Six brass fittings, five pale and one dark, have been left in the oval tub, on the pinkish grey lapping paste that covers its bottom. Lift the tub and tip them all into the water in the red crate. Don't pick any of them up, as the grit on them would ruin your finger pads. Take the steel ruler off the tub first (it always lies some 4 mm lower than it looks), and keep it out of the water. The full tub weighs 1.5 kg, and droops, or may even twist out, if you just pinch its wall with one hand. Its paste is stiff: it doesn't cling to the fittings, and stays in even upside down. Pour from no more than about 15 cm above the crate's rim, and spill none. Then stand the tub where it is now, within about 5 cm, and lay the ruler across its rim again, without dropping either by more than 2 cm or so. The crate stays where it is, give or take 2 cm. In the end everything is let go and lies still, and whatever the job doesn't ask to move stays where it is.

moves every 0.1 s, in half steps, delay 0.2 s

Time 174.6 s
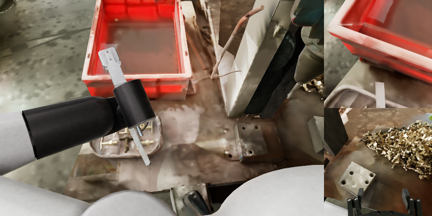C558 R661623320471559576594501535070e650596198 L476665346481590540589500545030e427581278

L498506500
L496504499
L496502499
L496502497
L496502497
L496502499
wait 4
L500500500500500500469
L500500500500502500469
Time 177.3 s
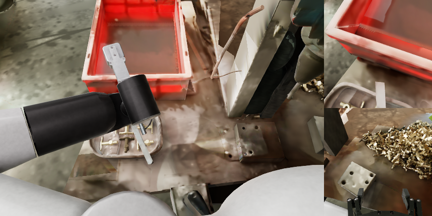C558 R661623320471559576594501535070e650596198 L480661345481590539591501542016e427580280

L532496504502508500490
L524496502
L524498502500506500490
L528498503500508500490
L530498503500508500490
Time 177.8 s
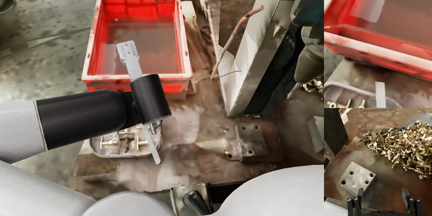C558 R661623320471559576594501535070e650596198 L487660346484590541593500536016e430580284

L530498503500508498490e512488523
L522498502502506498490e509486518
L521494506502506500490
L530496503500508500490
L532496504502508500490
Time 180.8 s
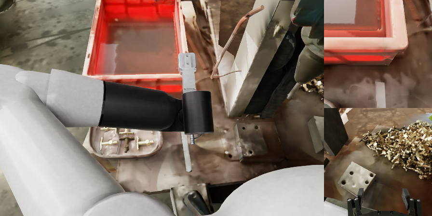C558 R661623320471559576594501535070e650596198 L517670347496590544600500508016e447582307

L502506500
L502506500
L502508502
L502510500
L502508500
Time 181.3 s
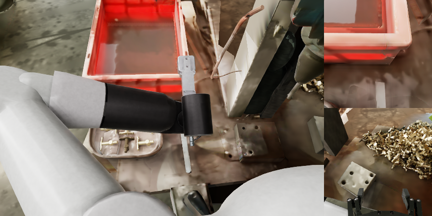C558 R661623320471559576594501535070e650596198 L517673347496590544600500509016e447584307

L502508500
L500508502
L500508502
L502508502
L502510500
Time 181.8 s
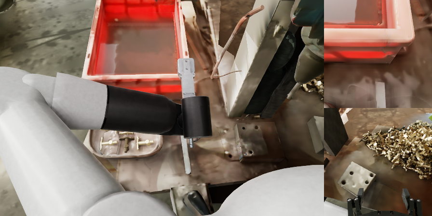C558 R661623320471559576594501535070e650596198 L517675347496590544600500509016e448585308

L502510500
L500510500
L502504502
hold
hold
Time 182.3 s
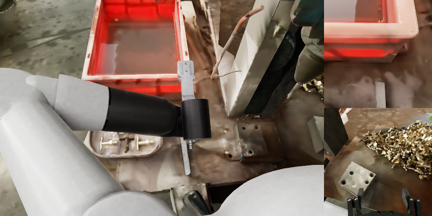C558 R661623320471559576594501535070e650596198 L517677347496590544600500509016e448586308

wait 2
L502500500500500500514
L500500500500500500509
L500486500500500500506
L498472500
L498442502500510500500
L496422501502522500500
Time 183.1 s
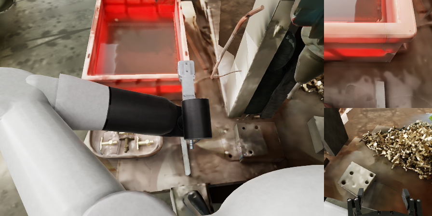C558 R661623320471559576594501535070e650596198 L518676346496590543600500508023e448584307

L484426507504530501500
L477442506502534500500
L468468506502530500500
L466486506502526502500
L467494502500522502500
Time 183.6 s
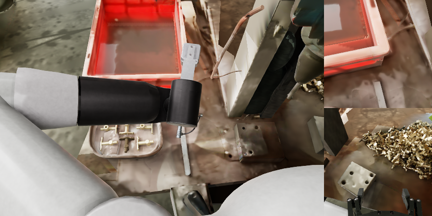C558 R661623320471559576594501535070e650596198 L515661346507590543599500484023e439576299

L469494504500522500500
L466496506500524500500
L464496506502522502500
L464496506502522502500
L467498504500522502500
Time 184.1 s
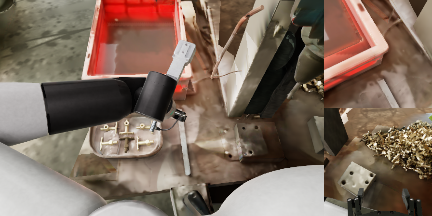C558 R661623320471559576594501535070e650596198 L508660347516590540592501460023e431573288

L464498506500520502500
L466496506500522500500
L464496506500524500500
L464498506500522502500
L467498504502522502500
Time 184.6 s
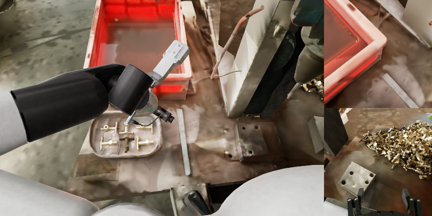C558 R661623320471559576594501535070e650596198 L501659348525590535580502440023e427573279

L467496504502522502500
L464498506500522502500
L466498506500522500500
L468496506500522500500
L466496506500522502500
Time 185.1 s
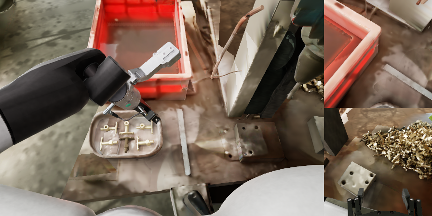C558 R661623320471559576594501535070e650596198 L494659348531591529564503423023e425572274

L479496506502512500500
L479498506502512500500
L475498504500520500500
L470498507500520502500
L479498506500514502500
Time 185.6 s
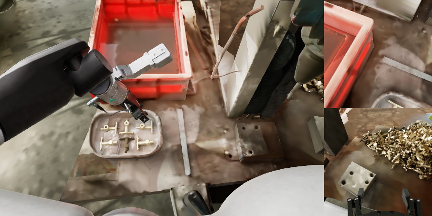C558 R661623320471559576594501535070e650596198 L488658349536591523549503413023e425571272

L483498505500514500500
L481498505502516500500
L479498504502514502500
L481498505500514502500
L483498505500512500500
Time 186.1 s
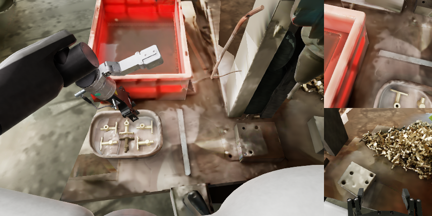C558 R661623320471559576594501535070e650596198 L482658349538591517535503406023e425571272

L485500503500510500500
L486500501500510500500
L487498504502510502500
L487498504502508502500
L491498502500508500500
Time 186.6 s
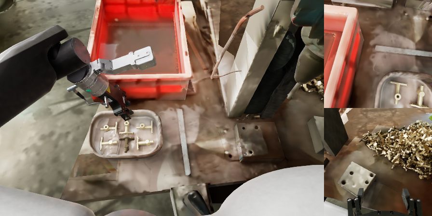C558 R661623320471559576594501535070e650596198 L479658350539591513524503403023e425570273

L491500502500508500500
L489500502500508500500
L489500502500506500500
L489500502500506502500
L494500501
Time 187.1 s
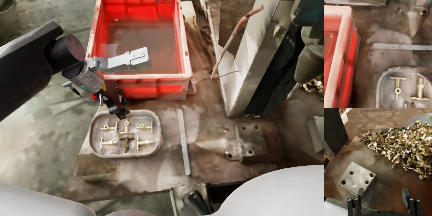C558 R661623320471559576594501535070e650596198 L476658350540591510517504402023e426570274

L494500501500504500500e500508500
L492500501500508500500e500508500
L492502501500506500500
L491500502500506500500
L491498502500508500500
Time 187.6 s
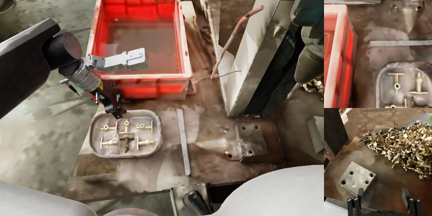C558 R661623320471559576594501535070e650596198 L474658350540591508511503401023e426570275

L493500503
hold
hold
hold
hold
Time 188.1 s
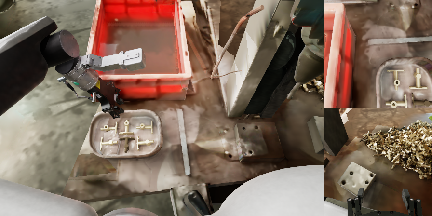C558 R661623320471559576594501535070e650596198 L473658351541591506508503400023e426570276

L504506503500500500493
L507514505500500500493
L511520508498500500495
L511522508
L507516505
L506516503496500501500
L506518503
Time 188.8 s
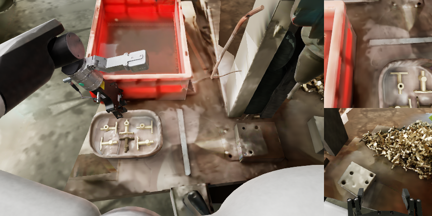C558 R661623320471559576594501535070e650596198 L475661352541591505508503400017e428570280

L508518501496500499500
L506516499494500499500
L504516499494500501500
L505516497494500501500
L505514497494500499500
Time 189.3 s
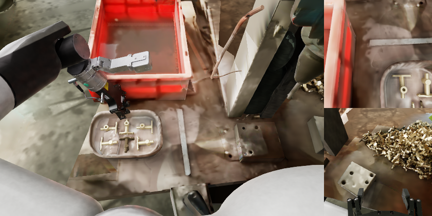C558 R661623320471559576594501535070e650596198 L477665353541591502507499400017e429571284

L505512497494500499500
L505512497494500501500
L505512497
L503510496496500499500
L502510498494500499500
